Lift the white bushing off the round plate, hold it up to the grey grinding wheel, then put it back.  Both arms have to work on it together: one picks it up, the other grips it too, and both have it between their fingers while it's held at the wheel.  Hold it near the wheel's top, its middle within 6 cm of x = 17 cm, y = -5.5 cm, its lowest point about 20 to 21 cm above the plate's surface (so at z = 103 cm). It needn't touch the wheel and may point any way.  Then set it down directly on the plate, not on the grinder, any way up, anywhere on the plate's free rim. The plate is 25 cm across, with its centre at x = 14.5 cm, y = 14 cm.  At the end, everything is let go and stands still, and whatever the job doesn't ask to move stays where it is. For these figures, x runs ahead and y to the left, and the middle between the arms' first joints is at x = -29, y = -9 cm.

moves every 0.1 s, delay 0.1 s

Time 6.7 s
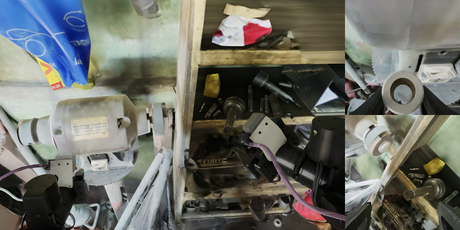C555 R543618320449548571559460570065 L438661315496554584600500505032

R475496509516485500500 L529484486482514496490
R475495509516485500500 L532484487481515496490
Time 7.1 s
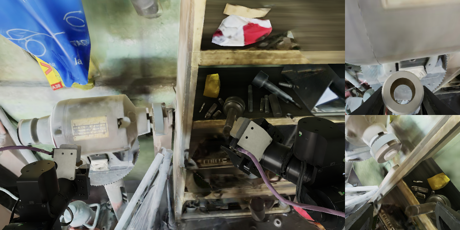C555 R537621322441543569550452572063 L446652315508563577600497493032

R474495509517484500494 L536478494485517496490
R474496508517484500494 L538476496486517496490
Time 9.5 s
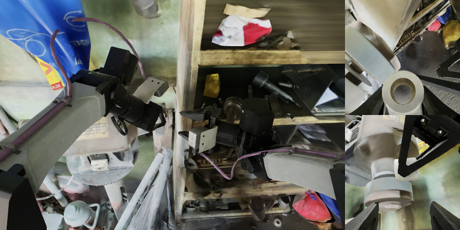C555 R510633338409520537503416554052 L495635340552582525575470441032

R492496503505495501500 L505495503498504497490
R493496502504496501500 L504495501498504497490
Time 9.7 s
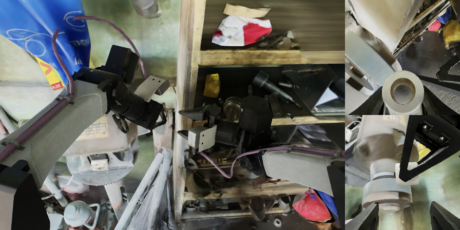C555 R509633339409520536502415553052 L496635341553581524575469441032

R494496502503496501500 L503495499498504497490
R495494502503497501500 L503494496498503498490
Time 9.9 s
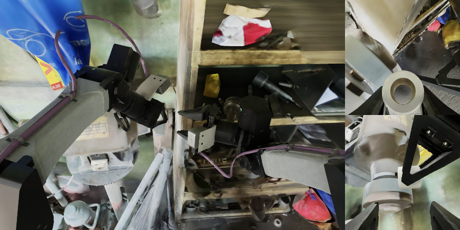C555 R509633339409520535502415552052 L496635342553581524574469441032

R495494501503497501500 L503492495499503498490
R496495501502498501500 L502492496499503498490
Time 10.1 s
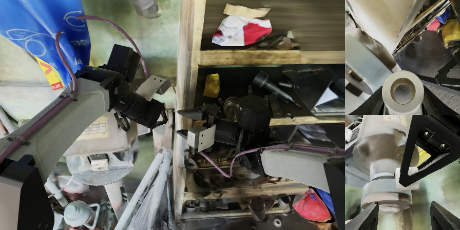C555 R509633339408520535501414552052 L496635341553582523574469440032

R496495501502498501500 L501493496499503498490
R496495501502498501500 L501492496499503498490
R496495501502498501500 L502492496499503498490
R496495501502498501500 L502492496499503498490
R496495501502498501500 L502492497499503498490
R496496501502498501500 L502492497499503498490
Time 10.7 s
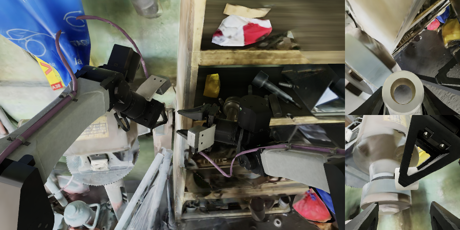C555 R508633339408519535501414551052 L496635341553582523574469440032

R497498500 L502492497499503498490
L502493496499503498490
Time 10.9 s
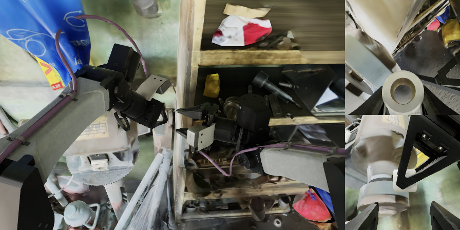C555 R508632339408518534501414550052 L496635342553582523574469440032

L501494496499502498490
L501494496499502498490
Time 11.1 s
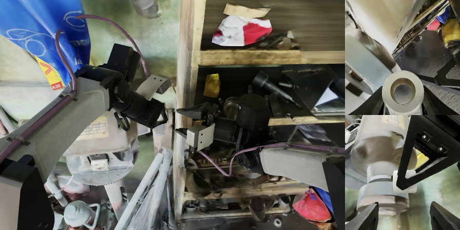C555 R508632339408518534501413550052 L496635341553582523574469440032

L501494496499502498490
L501494496499502498490
L501494496499502498490
L502494496499502498490
L502494497
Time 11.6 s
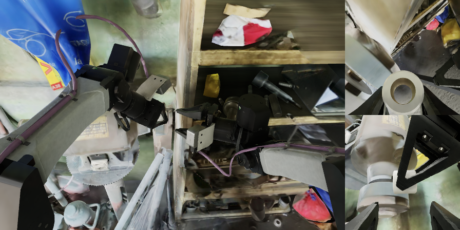C555 R508632339408518534501413550052 L497635341554581522573468440032

L501494499
L501495500
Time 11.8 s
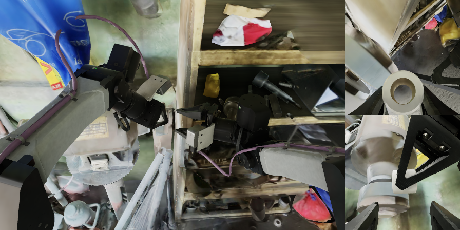C555 R508632339408518534501413550052 L497635340554581521573467440032

L501495500
L501495500
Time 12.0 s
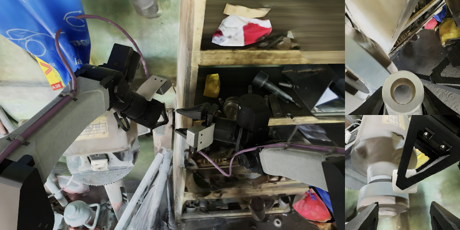C555 R508632339408518533501413550052 L497635340554581521573467440032

L500496500
L500496500
R492501505501499499500 L501496500
R486501509 L501496500
R486502509501498499500 L501496500
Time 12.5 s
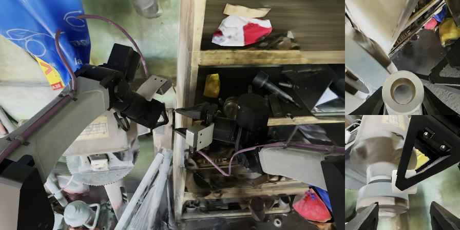C555 R505632340407517532500413549052 L497635340554581521573467440032

R488504507 L500496501
R491506506 L500496501
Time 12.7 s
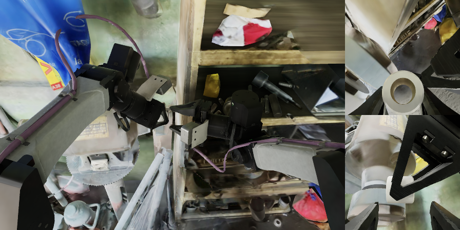C555 R503632342406517531500412548052 L497634340554581521573467440032

R491506506 L500496500
R492506506498502499500 L501496500
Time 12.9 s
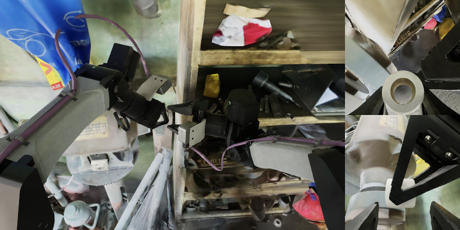C555 R501632342406517530499412547052 L497634340555581521572467439032

R493506506498503499495 L501497500
R494505506498503499495 L500497500
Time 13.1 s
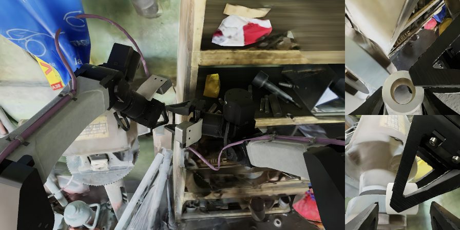C555 R500633342406517529499412548050 L497634340555581521572467439032

R494504507498503499500 L500497500
R494502507498503499500 L500497500
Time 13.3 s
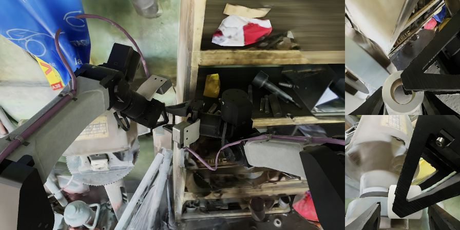C555 R498633342406518529498412548048 L497634340555581521572467439032

R497502506498503499471 L500497500
R499503505497503499471 L500497500
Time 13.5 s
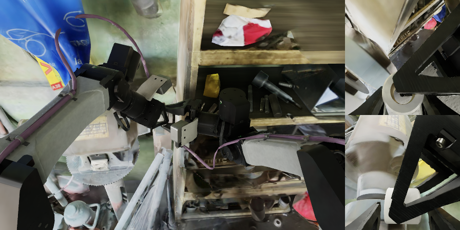C555 R497633343406518529498412547035 L497634340555581521572467439032

R501504504497503499483 L500497500
R501503503500502499488 L500498499
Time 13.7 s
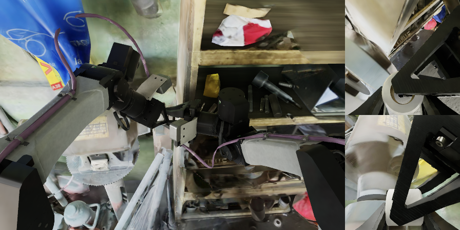C555 R497633343406518530499413549031 L497634341555581522572468439032

R501503503500502499488 L500498499
R501503503500502499488 L500498499
R501503503 L500498499
R501503503 L500498499
R501503503 L500498499
R501503503
R501503502
R501503502
R501503502
R501503502
R501504502
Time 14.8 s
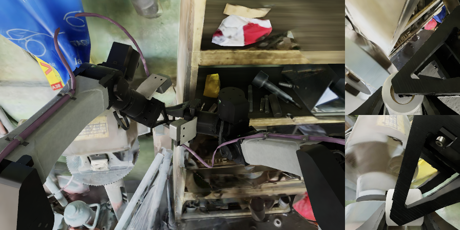C555 R497633343406518530499413549031 L497634341555581522572468439032

R501504502
R501504502
R501503502
R501504502
R501504502
R501503502
R502503502
R501504502
R501504502
R501503502
R501503502
R502504502
R502503502
R502503502
R501503502
R502504502
R502504502500502499520
R502503502500502499520
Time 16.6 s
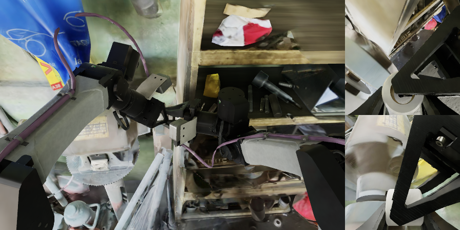C555 R497633344406518530499413549034 L497634340555581521572467440032

R502503502500502499516
R501499499 L500499504504502501490
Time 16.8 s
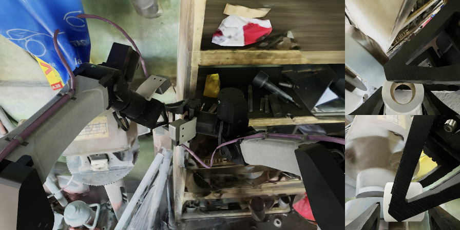C555 R497634345407519533499412548049 L497634339555581519573464442032

R500498497 L499499505504502501490
R500498496 L499499505504502501490
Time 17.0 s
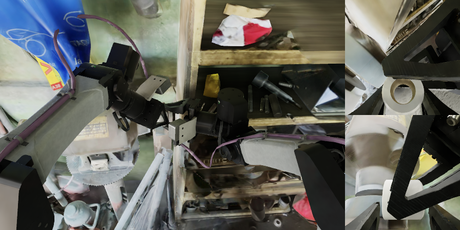C555 R498634345408519533499412548049 L497634339555581519573464442032

R510496492 L499499505504502501490
R521493488 L500499505504502501490
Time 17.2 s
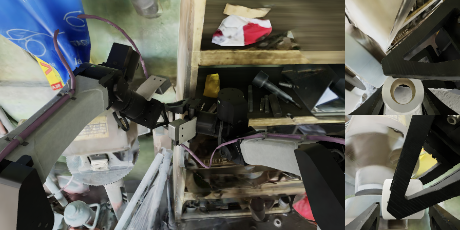C555 R498634345408519533499412548049 L497634339555581519573464442032

R532489480 L500496501505502501490
R539480474499497502500 L500493497506502501490
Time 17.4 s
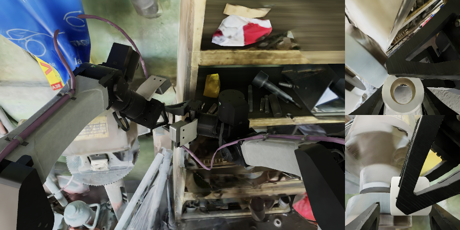C555 R503636343408521534499413550050 L497634339555581519573464442032

R533474475500497503500 L499492496506502501490
R530474471500496503500 L492491488508499502490
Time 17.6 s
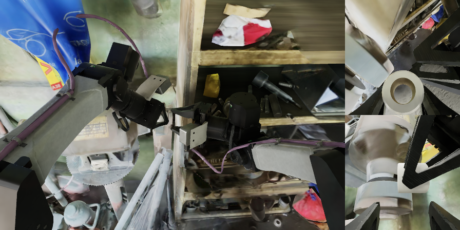C555 R508632341409520535500412548050 L497631338556580521573465441032

R529477466499495502500 L487493481509497502490
R526483467498495501500 L486497482508496503490
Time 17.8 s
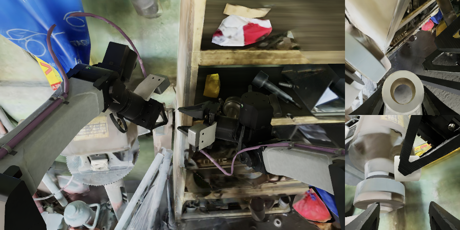C555 R511630338408519535500412548050 L496631334556580522573465441032

R522482469498496501500 L478499485510492504490
R518485470498496501500 L472504487512489505490
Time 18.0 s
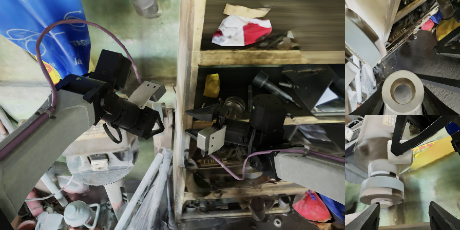C555 R515626335408519535500411546050 L494629330556579526574467442032

R517489471496496501500 L468510484511487506490
R516490474496496502500 L463511488513485507490
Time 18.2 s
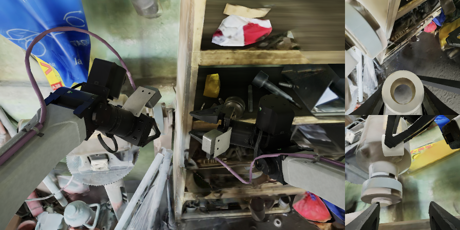C555 R517625332408519535499411547050 L490631324553579530578469445032

R513490476497496502500 L461512493516483507490
R510493478497496502500 L466513498514485507490
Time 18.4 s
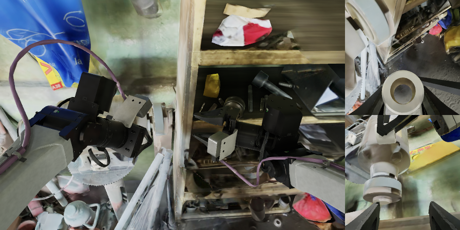C555 R519623330408519535500412547050 L484632320549579538582473449032

R507495482497496502500 L464515500515483507490
R505496485497497502500 L462515502516482508490
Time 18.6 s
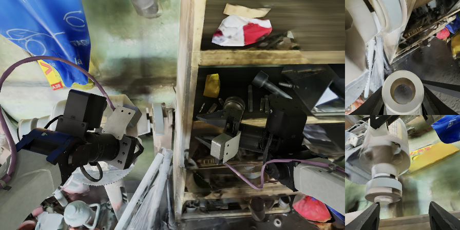C555 R520623328408519534499412547050 L480634318545578544586476454032

R504498487497497501500 L467514502514484507490
R503497488497497501500 L466514503515483507490
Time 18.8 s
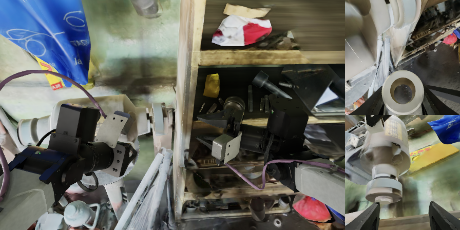C555 R520623328408519534499412547050 L475638315539577551590480460032

R503496488498497502500 L464516505517481507490
R503495489498497502500 L468515505514484507490
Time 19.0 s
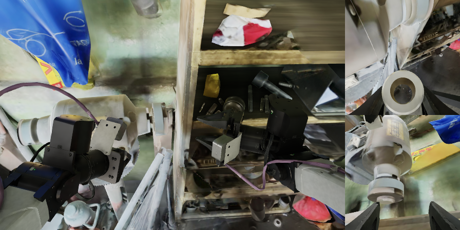C555 R520624328408520534499412548050 L471640314535574557592483466032

R503494489498497502500 L466516506514483507490
R503494489498498502500 L465516508516482507490
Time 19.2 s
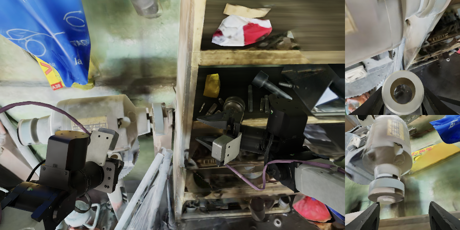C555 R520624328408520533499412548050 L467644313528572564595486473032

R503494490499498502500 L468516506514484507490
R503493490499498502500 L468520505514483507490
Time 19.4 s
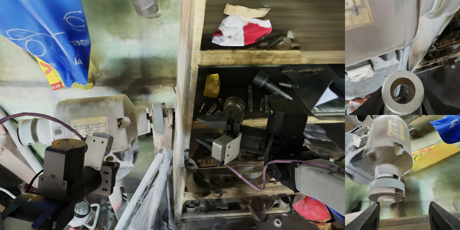C555 R520624328408520533499412548050 L463649311523571566597488479032

R503494490499498502500 L468519509516482507490
R503494490499498502500 L468521506515483507490
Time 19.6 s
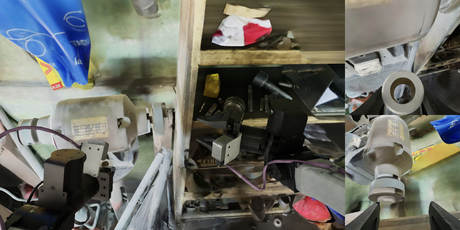C555 R520624328408520533499412548050 L461652311518569571598490484032

R503494490499498502500 L469524508515483507490
R503494490499498502500 L470524512515483507490
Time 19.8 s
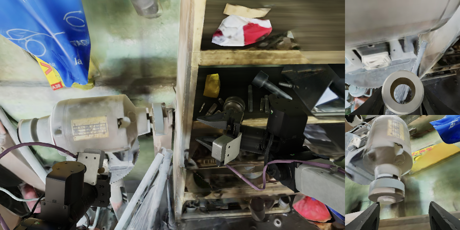C555 R520624328408520533499412548050 L457658310512567573599493490032

R503494490499498502500 L471527512515484507490
R502495491498498502500 L474525513516485506490
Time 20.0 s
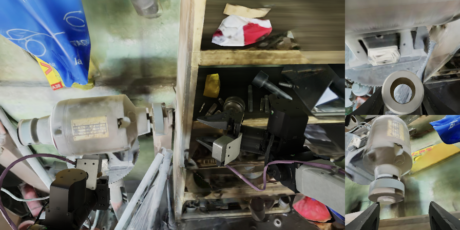C555 R520623327408519533499412547050 L454667309506568573600495496032

R501498494498498502500 L477520517518486506490
R501501496497499501500 L481508520519488505490
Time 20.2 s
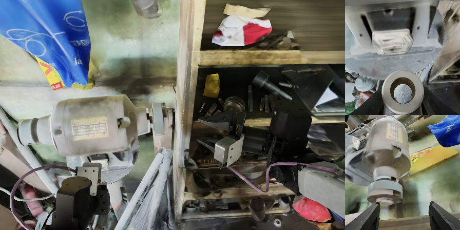C555 R520622326407518532499412547050 L452676309501568573600497502032

R501502497497499501500 L485500523518491504490
R501501498 L487495526517494504490
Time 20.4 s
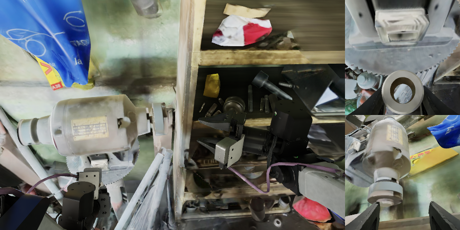C555 R520622326407518532499412547050 L450681310497566575600498505032

L489499522513496504490
L489505517509496504490
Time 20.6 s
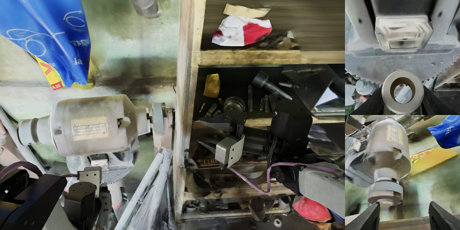C555 R520622325407518532499412547050 L450683313497564577600497506032

L489504512507497504490
L490504509505497504490
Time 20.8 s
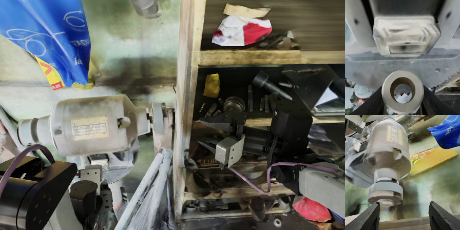C555 R520622325407518532499412547050 L450685315496562578600497507032

L490503507505498505490
L492503504504498505490
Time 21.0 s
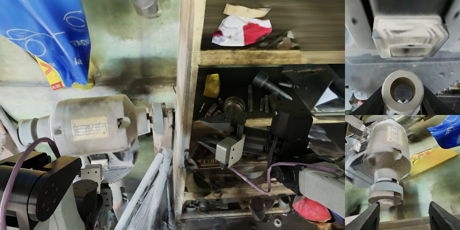C555 R521622325407518531499412548050 L450686317496561579600497508032

L492503501502498505490
L492503499501498505490
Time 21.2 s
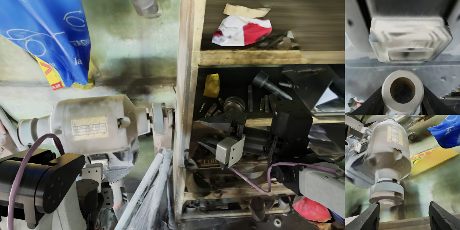C555 R521622325407518531499413549050 L450687318496560580600496508032

L492503497500499505529
L491504494500498505528
